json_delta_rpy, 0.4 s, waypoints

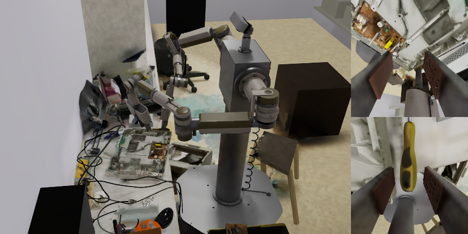R 382 -170 48, 14 0 -99, -27 -96 -4, 39. L 494 -24 155, -25 -18 -95, 57 -82 1, 43. Camera 502 1559 1296, -9 -82 -56, -99 11 0

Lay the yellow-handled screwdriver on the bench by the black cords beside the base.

{"right": {"position": {"x": -0.2, "y": -2.0, "z": -29.5}, "rotation": {"roll": -0.1, "pitch": 0.0, "yaw": -0.1}, "grip": 0.36}, "left": {"position": {"x": 1.3, "y": 1.5, "z": 1.0}, "rotation": {"roll": 0.2, "pitch": -0.1, "yaw": -0.1}}}
